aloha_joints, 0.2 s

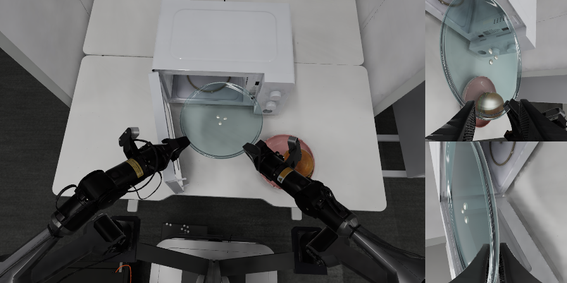R joints 42 61 -31 12 1 76, 247 -83 249, 64 62 -46, -33 -32 -89, 8. L joints -43 53 -48 -5 29 -65, 221 101 336, 60 -61 -51, 13 -56 82, 39. Camera 14 4 1000, 31 2 -95, 5 -100 -1
[-0.756, 0.933, -0.832, -0.094, 0.514, -1.128, 0.39, 0.729, 1.058, -0.537, 0.210, 0.026, 1.332, 0.08]

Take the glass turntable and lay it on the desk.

[-0.756, 0.907, -0.809, -0.068, 0.430, -1.394, 0.40, 0.711, 1.001, -0.740, 0.095, 0.260, 1.451, 0.00]
